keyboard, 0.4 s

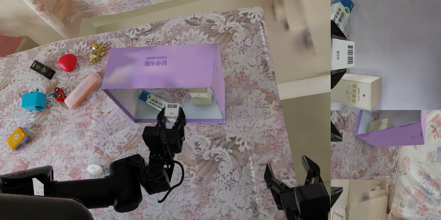R 79 720 90, -16 47 87, 98 0 18, 69. L -207 818 268, 11 32 94, 99 0 -12, 40. Camera 890, -26 91 31, 96 27 0

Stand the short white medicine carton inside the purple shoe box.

L> d3 f2 w23 x40
